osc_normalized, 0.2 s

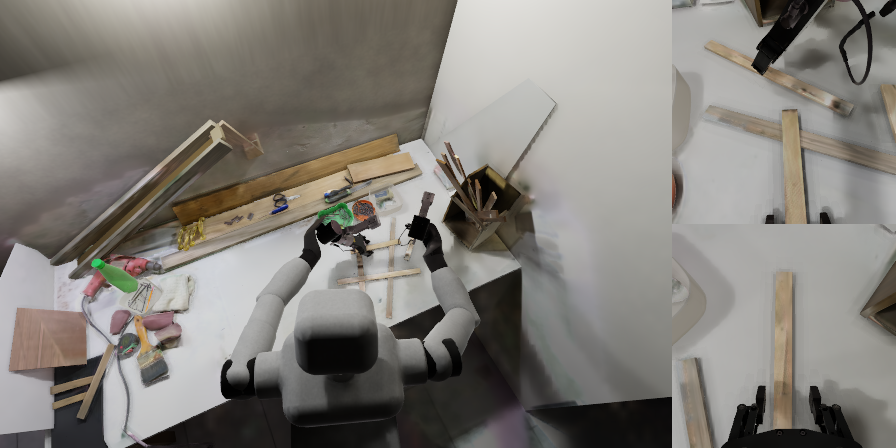R 567 -375 41, 45 -23 -86, -45 -90 1, 43. L 514 -162 24, 9 -63 -77, -99 -14 0, 45. Camera -118 2 1311, 51 -3 -86, -9 -100 -2

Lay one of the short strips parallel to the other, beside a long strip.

[0.009, -0.029, 0.070, 0.004, 0.000, 0.006, -0.24, -0.005, -0.006, -0.005, -0.001, -0.002, -0.002, -0.24]
